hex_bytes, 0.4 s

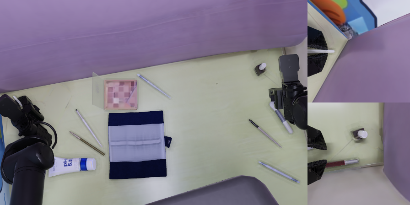R 417 1057 244, 22 91 36, 97 -25 4, 21. L -463 1114 217, -51 67 53, 72 0 70, 8. Camera 1127, 0 98 19, 100 0 0

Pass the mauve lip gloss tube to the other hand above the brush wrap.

81E8EB88C6E67F8813C3C86F80C6C38118017FCC69
